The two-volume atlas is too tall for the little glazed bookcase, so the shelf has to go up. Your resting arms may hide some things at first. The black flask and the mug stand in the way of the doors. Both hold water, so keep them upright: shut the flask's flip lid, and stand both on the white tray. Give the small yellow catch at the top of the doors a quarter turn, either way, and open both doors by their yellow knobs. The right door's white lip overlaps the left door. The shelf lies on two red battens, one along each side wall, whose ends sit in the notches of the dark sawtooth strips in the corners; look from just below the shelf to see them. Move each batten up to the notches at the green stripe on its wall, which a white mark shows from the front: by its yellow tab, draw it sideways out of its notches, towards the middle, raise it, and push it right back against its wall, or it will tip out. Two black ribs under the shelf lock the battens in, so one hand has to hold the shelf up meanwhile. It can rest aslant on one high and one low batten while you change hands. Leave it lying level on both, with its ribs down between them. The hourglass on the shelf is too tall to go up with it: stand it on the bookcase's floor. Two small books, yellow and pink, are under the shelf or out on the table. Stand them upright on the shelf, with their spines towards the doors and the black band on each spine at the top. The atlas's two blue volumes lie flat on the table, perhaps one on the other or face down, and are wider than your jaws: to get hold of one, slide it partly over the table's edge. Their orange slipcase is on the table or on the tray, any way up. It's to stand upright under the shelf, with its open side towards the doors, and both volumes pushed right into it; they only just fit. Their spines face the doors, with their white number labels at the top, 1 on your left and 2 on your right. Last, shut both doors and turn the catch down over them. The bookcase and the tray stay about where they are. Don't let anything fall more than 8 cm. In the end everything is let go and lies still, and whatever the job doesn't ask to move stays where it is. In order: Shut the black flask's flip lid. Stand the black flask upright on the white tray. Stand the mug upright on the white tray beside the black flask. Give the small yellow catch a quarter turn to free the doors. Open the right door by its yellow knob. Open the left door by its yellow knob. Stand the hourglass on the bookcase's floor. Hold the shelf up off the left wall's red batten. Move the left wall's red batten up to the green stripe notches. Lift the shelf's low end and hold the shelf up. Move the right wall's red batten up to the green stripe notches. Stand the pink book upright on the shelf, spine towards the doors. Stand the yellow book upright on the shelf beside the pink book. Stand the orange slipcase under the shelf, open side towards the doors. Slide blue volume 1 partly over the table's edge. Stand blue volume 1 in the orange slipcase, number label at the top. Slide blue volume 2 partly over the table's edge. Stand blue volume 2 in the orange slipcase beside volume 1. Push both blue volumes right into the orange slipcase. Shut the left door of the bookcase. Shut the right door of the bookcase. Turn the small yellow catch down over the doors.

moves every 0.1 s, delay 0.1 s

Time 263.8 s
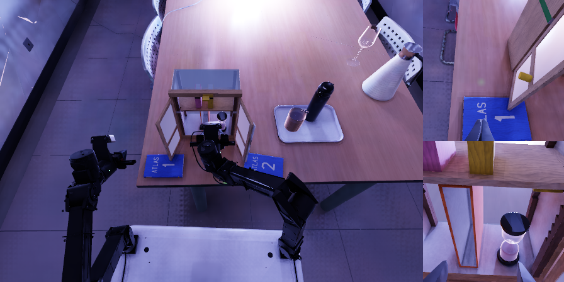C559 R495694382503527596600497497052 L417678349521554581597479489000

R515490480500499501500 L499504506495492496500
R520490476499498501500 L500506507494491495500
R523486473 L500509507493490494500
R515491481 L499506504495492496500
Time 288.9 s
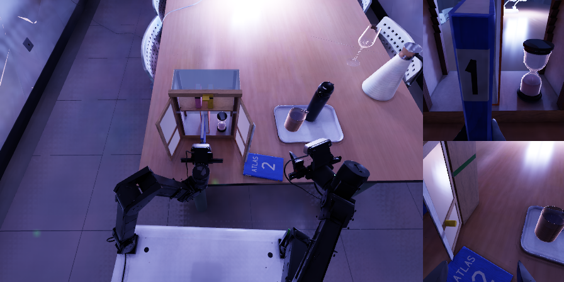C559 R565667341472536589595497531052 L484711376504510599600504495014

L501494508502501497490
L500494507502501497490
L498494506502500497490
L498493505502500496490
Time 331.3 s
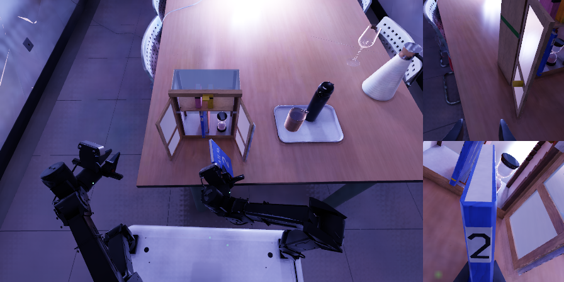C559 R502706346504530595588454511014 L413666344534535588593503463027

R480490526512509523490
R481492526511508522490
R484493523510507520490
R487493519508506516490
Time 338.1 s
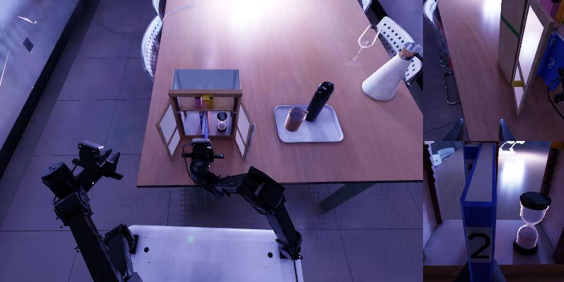C559 R486708379510510599600497491014 L413666344534535588593503463027

R499500501
R499500504499499502490
R499499506497499501490
R498499507496499501490
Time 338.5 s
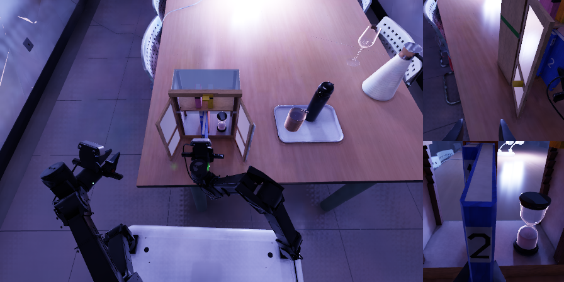C559 R486708380510510599599499490014 L413666344534535588593503463027

R498498508496499501490
R499498508496498501490
R499498506496498501490
R499498506496498501490
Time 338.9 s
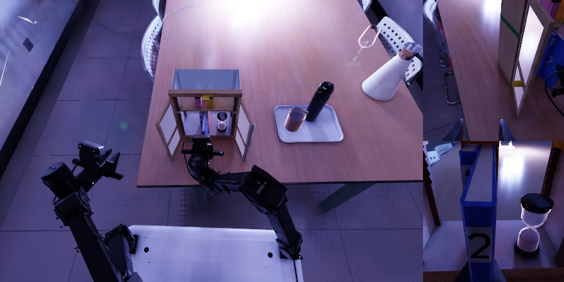C559 R486707382510514598599499490014 L413666344534535588593503463027

R498498507496499501490
R499497509497499501490
R499498506498498501490
R499499506
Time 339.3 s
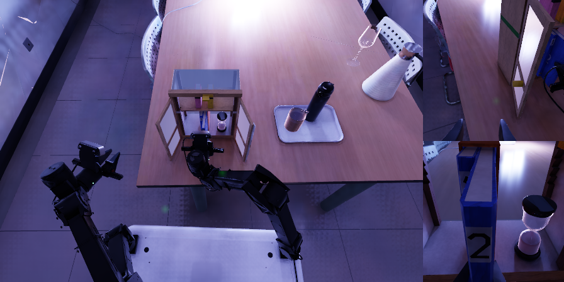C559 R486707384510518598599498490014 L413666344534535588593503463027

R499498507498499501490
R499498509
R499499507
R500498507
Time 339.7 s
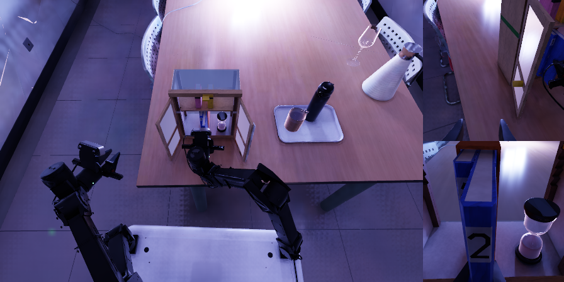C559 R487706387510520598600498491014 L413666344534535588593503463027

R500498507
R501498509
R500498506
R500498506
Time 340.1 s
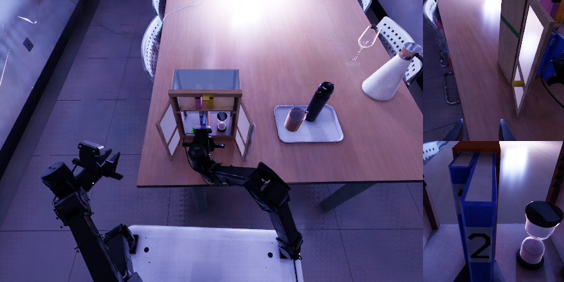C559 R487706389509520598600498491014 L413666344534535588593503463027

R500498508
R500498510
R500498507
R500498503
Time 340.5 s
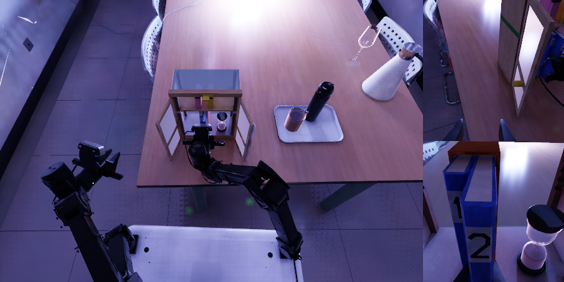C559 R487706391509520598600499491014 L413666344534535588593503463027

R500498502
R500498502
R500498502
R500498502
R500498502
R500498501
R500498501
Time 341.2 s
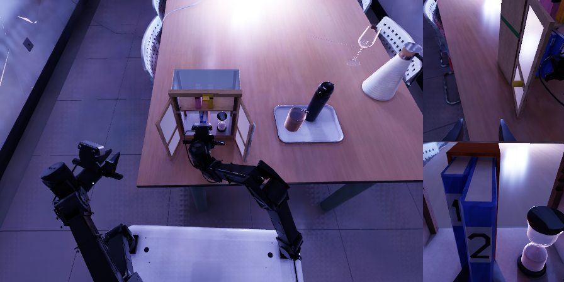C559 R487706392509520598600499491014 L413666344534535588593503463027

R500498500
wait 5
R500499500501500500514
R500499500501500500514
R500498500501500501511
hold
hold
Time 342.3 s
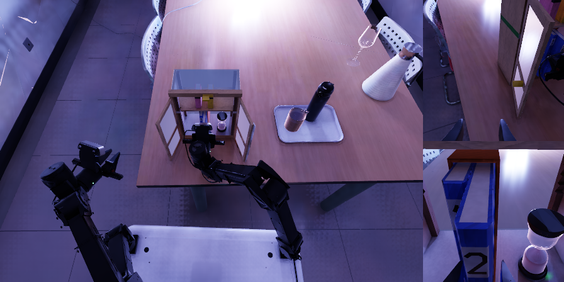C559 R487705392508519598600500491026 L413666344534535588593503463027

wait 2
R500503495
R500504490
R500504486
R499501485
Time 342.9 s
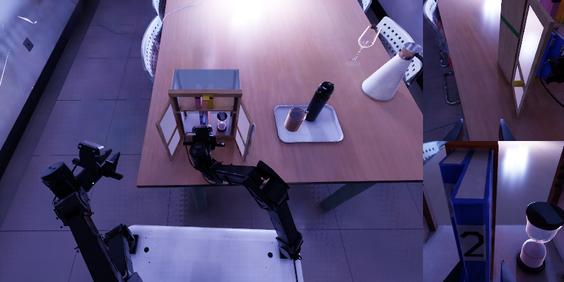C559 R487707390508520598600498492026 L413666344534535588593503463027

R500499487
R501499490501501500500
R501499493
R499499494
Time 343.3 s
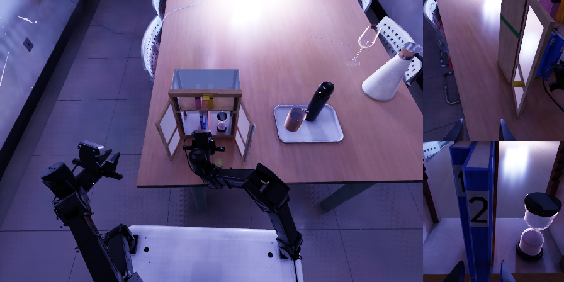C559 R487708386508520598600498492026 L413666344534535588593503463027

R497498493
R496499492
R497499493
R499499496
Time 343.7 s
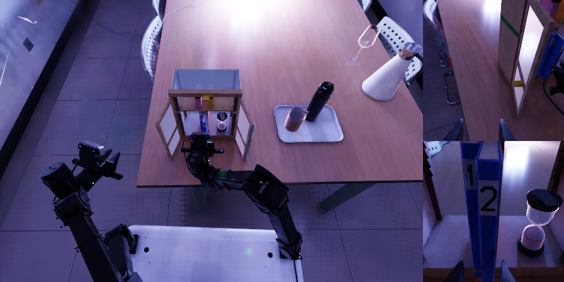C559 R486709384508519598600498492026 L413666344534535588593503463027

R500499498
R501499498
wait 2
R500498499
R500498499
hold
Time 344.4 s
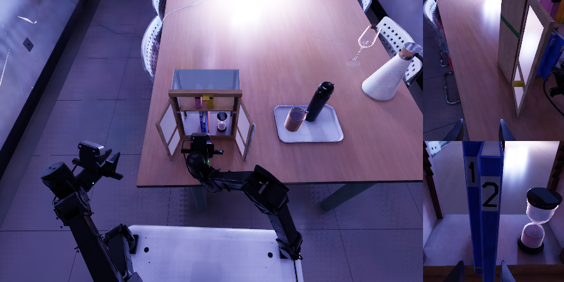C559 R485709383509519598600498492026 L413666344534535588593503463027

hold
hold
R500499500500500500486
R500499500500500500486
R500500500500500500491
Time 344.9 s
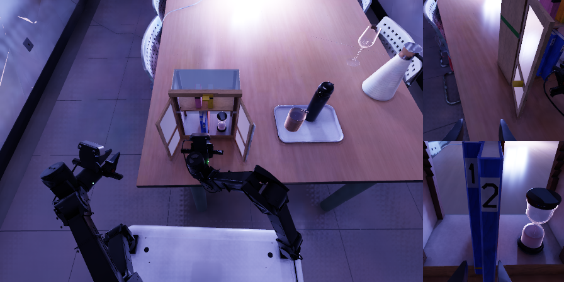C559 R485708383509519598600498491018 L413666344534535588593503463027

hold
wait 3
R499499502
R498499505
R499500509
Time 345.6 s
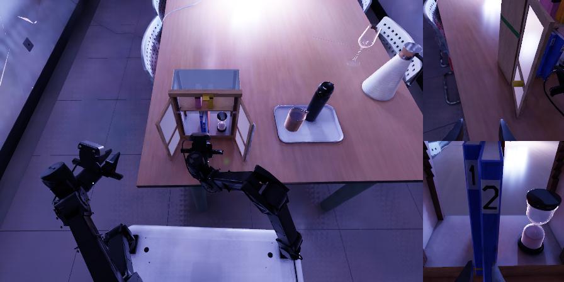C559 R485708383509519598600498491013 L413666344534535588593503463027

R500503512
R501505515
R500505515
R499505514
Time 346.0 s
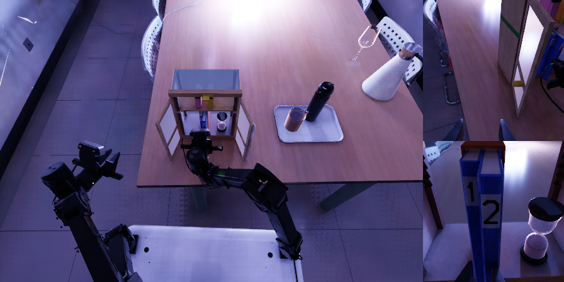C559 R485706387509518598600501491013 L413666344534535588593503463027

R500506515
R500506515
R501506515
R500506515
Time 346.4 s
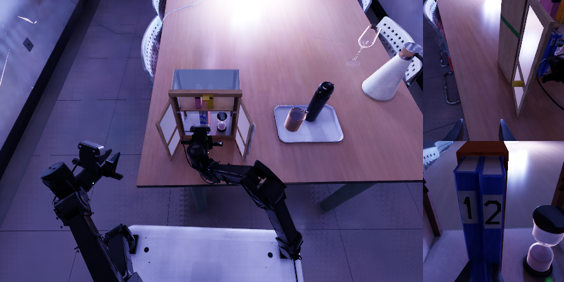C559 R485706392509518598600501491013 L413666344534535588593503463027

R500506515
R501506511
R501506510
R501506510
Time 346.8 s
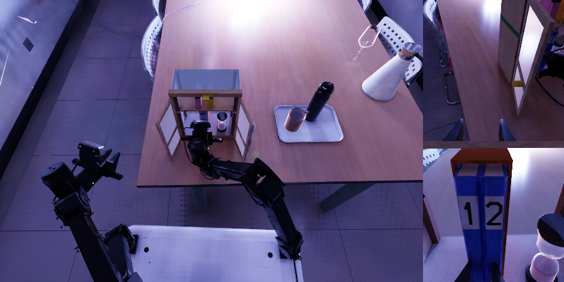C559 R485706396509518598600501491012 L413666344534535588593503463027

R501507511
R502507511
R502507510
R502507510
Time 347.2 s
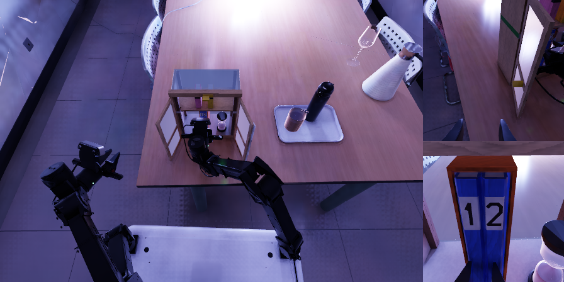C559 R485706399509518598600501491012 L413666344534535588593503463027

R502507509
R502507506
R502507506
R502507506
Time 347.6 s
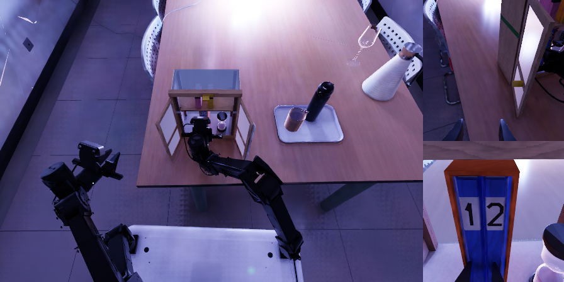C559 R485706400509518598600500490012 L413666344534535588593503463027

R502507506
R502507506
R502507506
R502507506
R502507506
R502507497 L507507507501503499479
R502507488 L515514515503505498479
R501506479 L517519521504506498491
R499499475 L517517524505505498500
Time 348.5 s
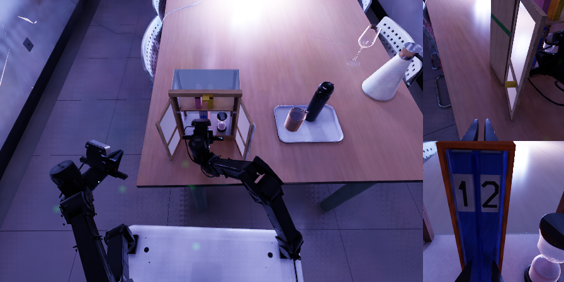C559 R486709398509520598600498491012 L418671347540533586590501457005

R498497474 L518517525506505498500
R508497474499499502500 L518517525506505498500
R516495473497497503500 L519516525507506498500
R520494473497496503500 L519516525507506498500
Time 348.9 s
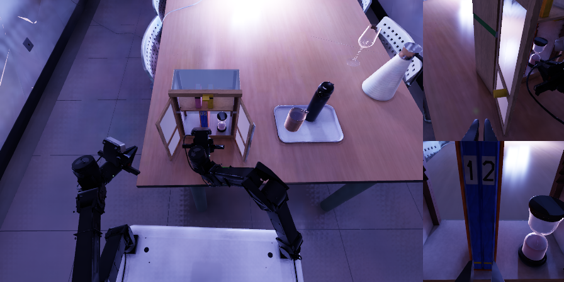C559 R486708388508520598600498492012 L425679355548529583587501450004

R521495474496492501495 L519515524507506498500
R523497475496489500495 L519515524507506498500
R525495477496488499500 L520515524507506498500
R515498487497492499500 L512507515506503498500
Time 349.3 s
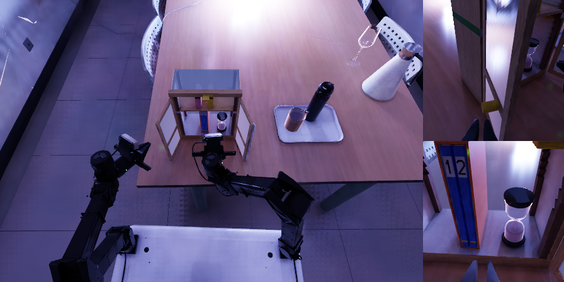C559 R497704376498524597600501502005 L435689365558522578580501440004

R514498487498490497500 L503498506504500499500
R521500481497487495500 L499495502
R525496479498486495500 L499498501
R523495478498486495500 L499498501
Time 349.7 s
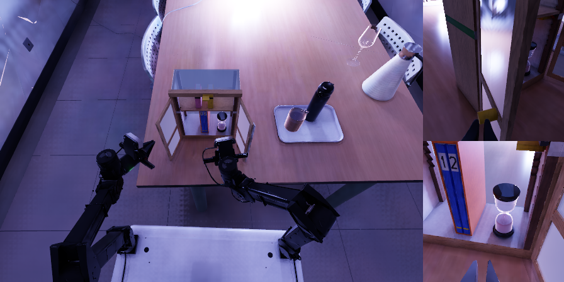C559 R505701369486527595599500514005 L437690367560519578579502439004

R523496478498486493500 L499498501
R525496477499486493500 L499498501
R526496478499486493500 L499498501
R526496478499487493500 L499498501
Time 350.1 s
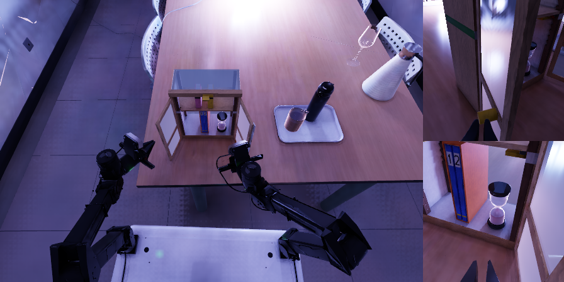C559 R515697361474527593596496528005 L437690367560519578579502439004

R525496478499488494500 L500498501
R514501486498491495500
R516500493499492497500
R525496497500492500500
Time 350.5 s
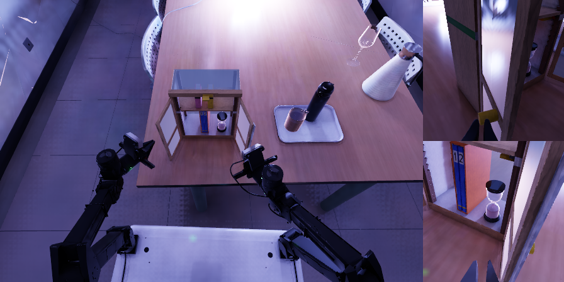C559 R526693354464528589591491540005 L437690367560519578579502439004

R527492498502491501500
R513498497500492500500
R505502505500493502500
R505503512500494503500
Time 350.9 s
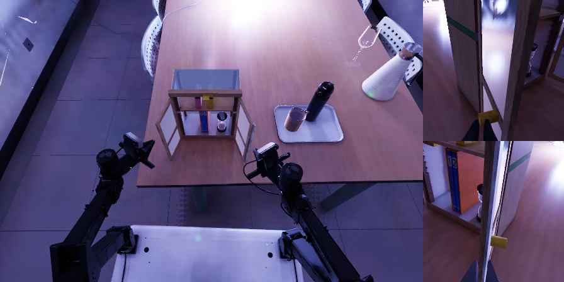C559 R535690354458525587589491545005 L437690367559519578579502439004

R506500514501495504500
R503497512502495504500
R502496510502496503500
R502496508502496503500
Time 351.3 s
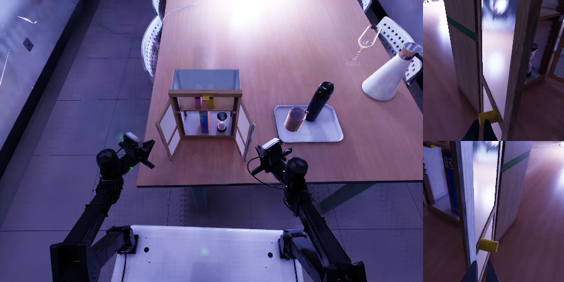C559 R538691359453523585587495549005 L437690367559519578579502439004

R501497507501497503500
R501498507501497502500
R502498507501497502500
R502498507501497502500
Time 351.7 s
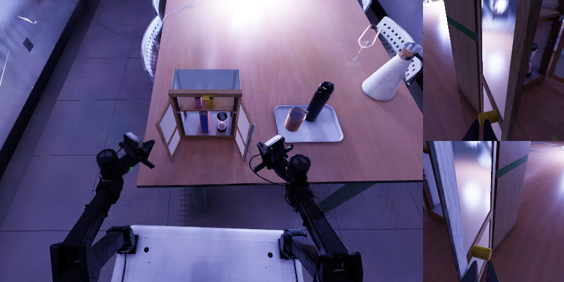C559 R539691362451521585586497551005 L437690367559519578579502439004

R500498504501497502500
R499498501
R498499500
hold
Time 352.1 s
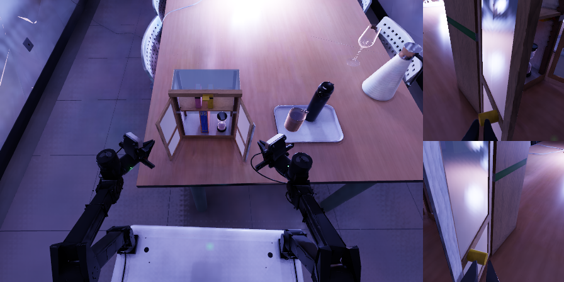C559 R540690363449519584585497552005 L437690367559519578579502439004

hold
L506502507
L513503515
L524503512
L532500505501497500500
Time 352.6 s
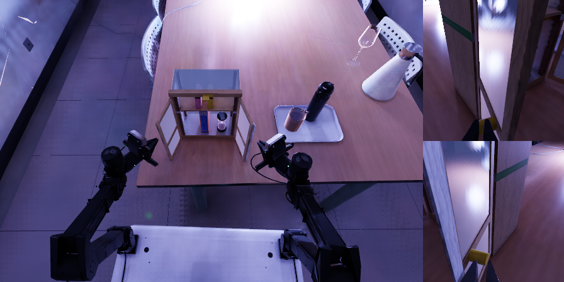C559 R540690363449519584585498553005 L441691370560519578579502439004

L523499501501497499500
L521500500501495499500
L528502498500494499500
L525502497499495500500
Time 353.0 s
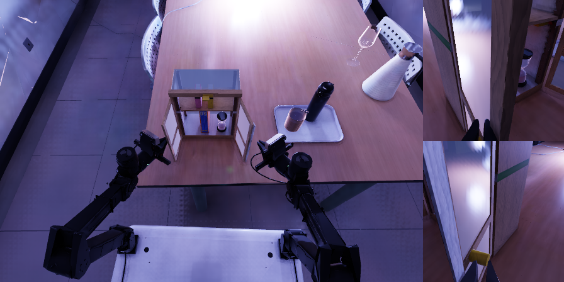C559 R539690363448519583585498553005 L452690371557518580581503442004

L524501503499494500500
L529500509500493500500
L524500507500495499500
L523499511500495499500
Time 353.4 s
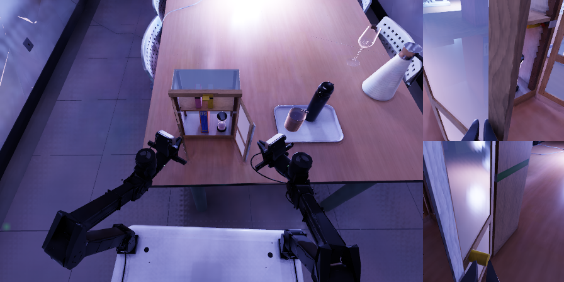C559 R540690363448519583585498553005 L464691371553519583584503446004

L525498518501494499500
L521498515501495499500
L519498518500495499500
L521497524500494499500
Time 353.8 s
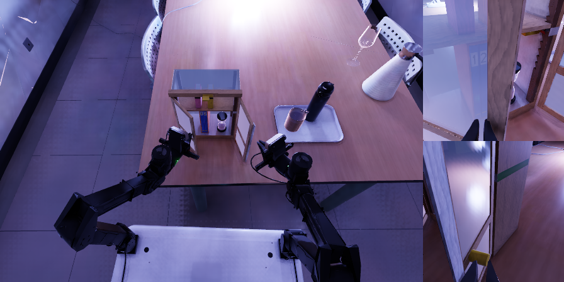C559 R540690363448519584585498553005 L474691376548519586587502451004

L516498520500496500500
L511499520501496500500
L510499521500496500500
L509500520500496500500
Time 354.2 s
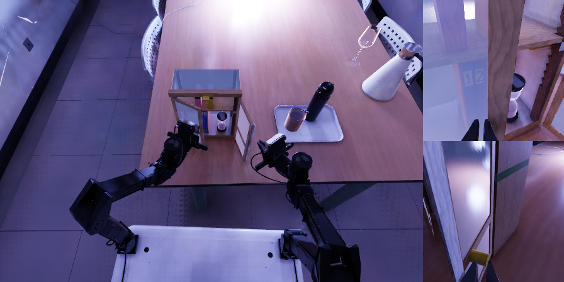C559 R540690363448519584585498553005 L480691385543518589590502456004

L504500512
L503501510500498500500
L503501511
L502500510500499500500
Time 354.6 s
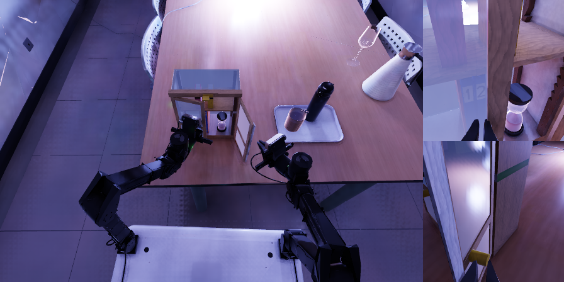C559 R540690363448519584585498553005 L482691390539518590592502460004

L502500508499499500500
L501500507
L501501506
L501501507
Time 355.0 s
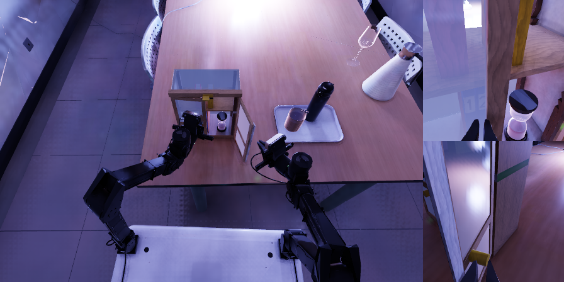C559 R540690363448519584585498553005 L483690394537518591592502462004

L500501507
L500501505
L500501502
hold
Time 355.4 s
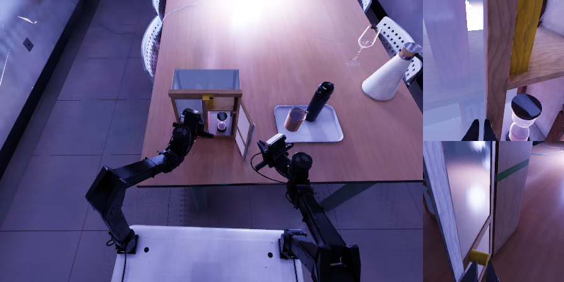C559 R540690363448519584585498553005 L483690396537518591592502462004

hold
hold
R493502508 L497500491
R487503516 L493499482
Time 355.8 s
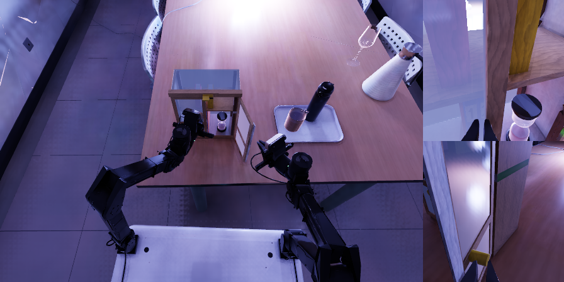C559 R540690363448519584585498553005 L483690396537518591592502462004

R477502512500502500500 L488494472
R471500505501503500500 L483491469
R476500501501503500500 L485493475
R478500500501504500500 L480494479499498501500
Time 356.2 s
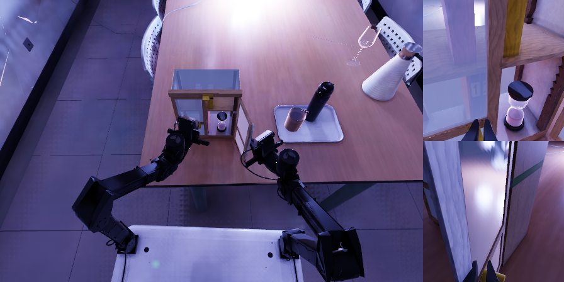C559 R530691367448519583585498553005 L479688386539518590592502460004

R475499499500506500500 L473494480497498502500
R472498498500506501500 L468491480497498501500
R474499502500506501500 L468493479497499501500
R474499506500506501500 L469495478497500502500
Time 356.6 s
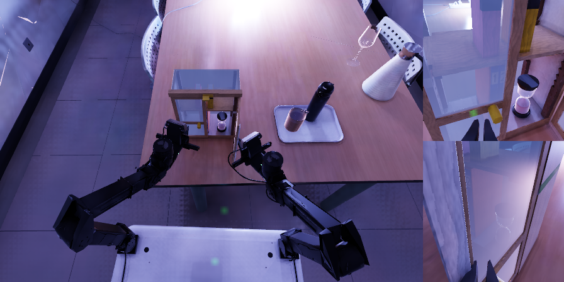C559 R519691366452519586587498549005 L468684378537520591593502462004

R474499508501506500500 L469495479497500502500
R475498511501506500500 L470495479496500502500
R476498514500506501500 L470496479496500502500
R476498515500506501500 L470496479496500503500
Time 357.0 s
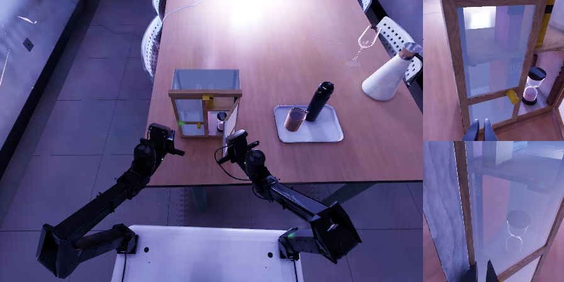C559 R508692370457519588590498544005 L456679371536522590593501463004

R479498518501506501500 L470497479496500503500
R481498521501506500500 L471497478496501503500
R482498522501505500500 L471497478496501503500
R486498522500505500500 L471497479496501503500
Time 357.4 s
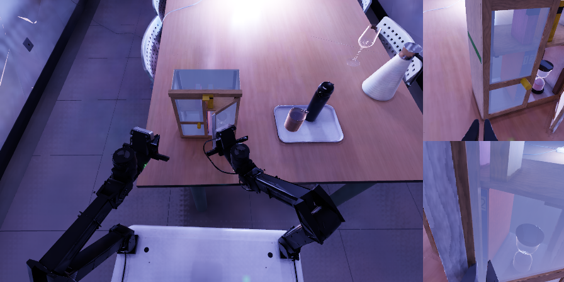C559 R500691377462519591592498539005 L445676364535525590593501464004

R490499522500505500500 L471495479496501502500
R491500522500505500500 L472494479497501502500
R494501520499504500500 L473494478496501502500
R496501517499504500500 L473495478496502503500
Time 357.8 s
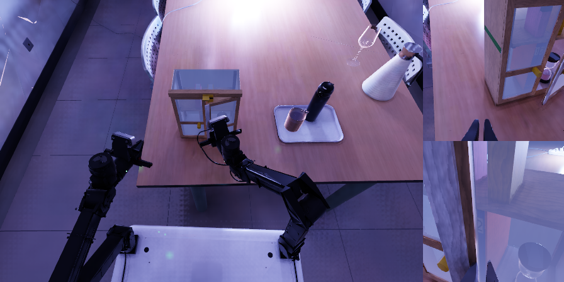C559 R495691387469518593595498532005 L430672355533529590594501465004

R497501514499503499500 L476496480496502502500
R498501508 L487499486497503502500
R499502505 L490499489498503501500
R499502504 L488498489
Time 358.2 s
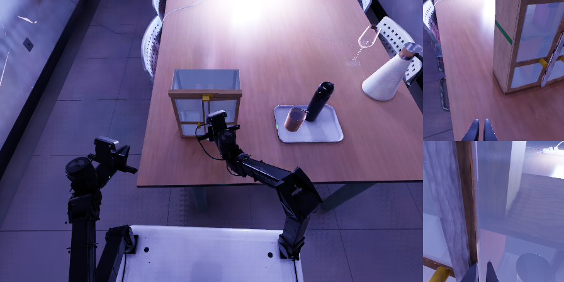C559 R494691393472518594596498529005 L421669349533532589594502465004

R500501503 L489497490499502501500
R500501502 L493498491498502501500
R500502502 L494500493
R500502502 L495501494
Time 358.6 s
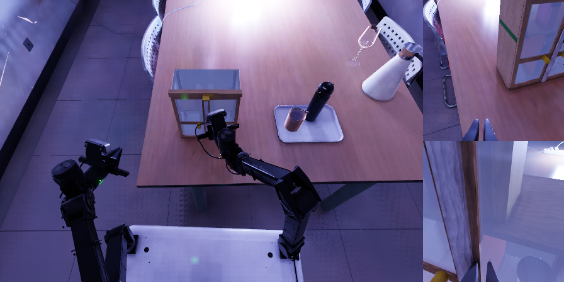C559 R494690394472518594596498529005 L416667346533533588594502465004

R500502502 L496501495
L496500496
R501501501 L496500496499502501500
R501501501 L496500496
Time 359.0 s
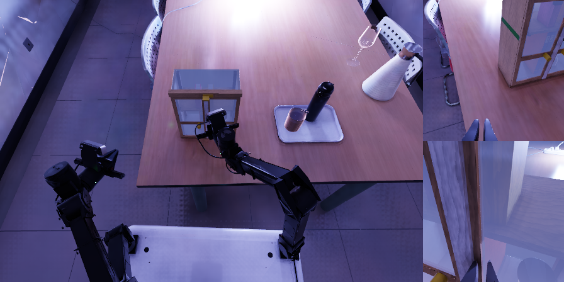C559 R494691394471518594596498529005 L414667344533534588594502465004

L499501497
L501501498
hold
hold
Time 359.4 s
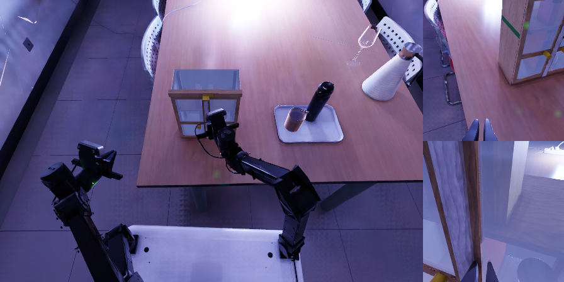C559 R494691394471519594596498529005 L413666343533534588593503464004

hold
hold
hold
hold
